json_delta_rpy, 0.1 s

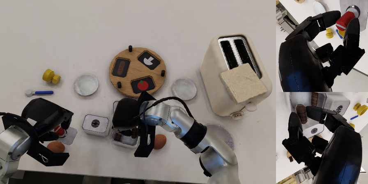R 231 14 60, -5 -24 -97, -2 97 -24, 16, tips 6 74 129, 4 98 125, -40 44 61. L 206 216 113, -5 2 -100, -84 54 5, 18, tips -2 -74 129, -2 -98 132, -41 -42 56. Camera 50 -8 677, 45 3 -89, 6 -100 0

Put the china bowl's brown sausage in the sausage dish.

{"right": {"position": {"x": 0.3, "y": 3.9, "z": -1.9}, "rotation": {"roll": -0.2, "pitch": -0.2, "yaw": 1.5}, "grip": 0.07}, "left": {"grip": 0.00}}
